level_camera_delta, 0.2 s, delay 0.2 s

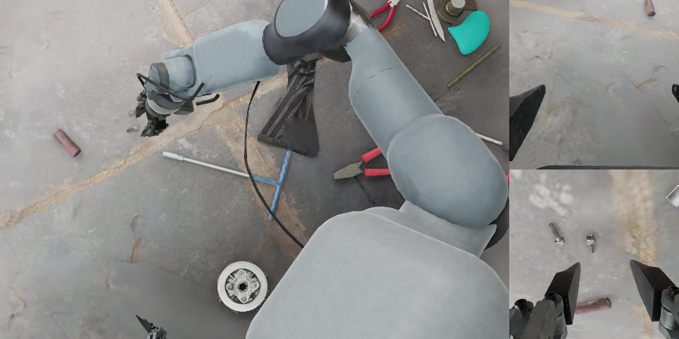R -260 1385 440, -43 90 -6, 29 8 -95, 45. L -258 1219 -23, -58 58 58, 70 -1 71, 101. Camera 1453, 0 97 24, 100 0 0

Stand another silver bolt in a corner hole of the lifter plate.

R494511510505496499501
